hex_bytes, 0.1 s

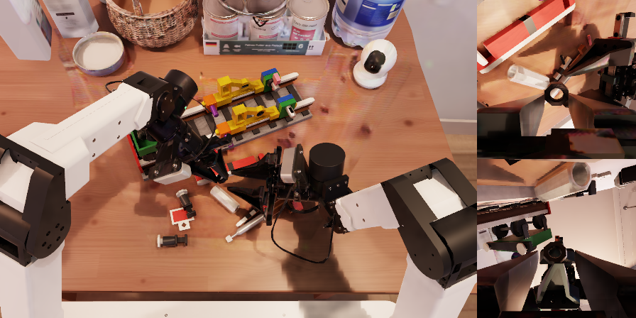R 13 704 301, -97 18 15, -18 -20 -96, 38. L -18 694 308, 60 75 -28, 77 -63 -3, 25. Camera 784, 3 90 44, 100 -3 0

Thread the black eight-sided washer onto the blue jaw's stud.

8037FA82F8008008008E7800800800800800800DA9
